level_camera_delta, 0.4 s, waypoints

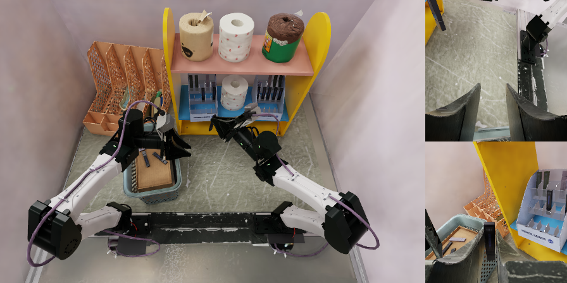R 32 638 467, -67 -22 70, 63 33 70, 13. L -63 691 377, 99 15 5, 9 -23 -97, 31. Camera 951, 3 86 51, 100 -3 0

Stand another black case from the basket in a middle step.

R494503595506550481487 L464516504533502536504
